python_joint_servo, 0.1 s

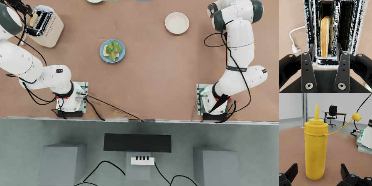R joints 22 56 -34 -93 -9 77 142, 370 -704 94, -91 -33 -25, -36 93 7, 88. L joints 12 1 16 -125 0 125 44, 471 777 247, 0 0 -100, -27 -96 0, 45. Camera -255 26 1172, 21 0 -98, 1 -100 0
right.servo_j([0.376, 0.980, -0.588, -1.629, -0.158, 1.351, 2.485])
right.gripper.move(0.088)
left.servo_j([0.216, 0.010, 0.286, -2.176, -0.005, 2.188, 0.764])
left.gripper.move(0.045)

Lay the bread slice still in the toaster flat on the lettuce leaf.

right.servo_j([0.357, 1.028, -0.606, -1.562, -0.151, 1.321, 2.518])
left.gripper.move(0.046)
